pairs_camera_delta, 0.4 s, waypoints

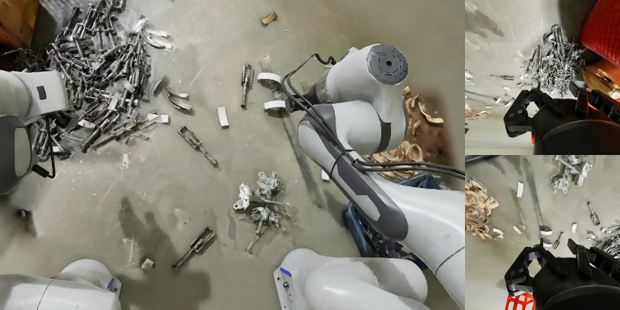R 178 -118 890, -18 7 98, -98 9 -19, 64. L -374 -110 756, -9 -11 99, -81 -57 -14, 73. Camera 1047, 19 -22 -96

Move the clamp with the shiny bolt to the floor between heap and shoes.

R: position x=-71 y=-28 z=+46 rotation rx=-7.7 ry=-0.2 rz=-2.4 grip=+1 | L: position x=+3 y=-26 z=+45 rotation rx=-5.8 ry=-0.7 rz=+13.9 grip=-7
